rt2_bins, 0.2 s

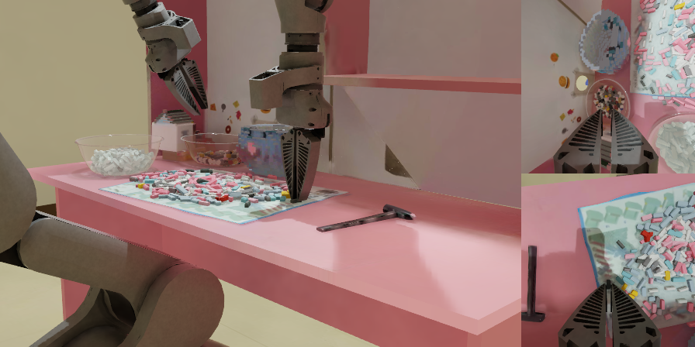R 495 -232 20, 0 1 -100, 11 99 1, 9. L 581 169 137, 50 -3 -86, -86 -12 -50, 19. Camera -276 -986 258, 66 73 -19, 74 -67 0

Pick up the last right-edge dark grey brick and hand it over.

0 128 128 128 128 128 129 225 128 128 128 128 128 128 215
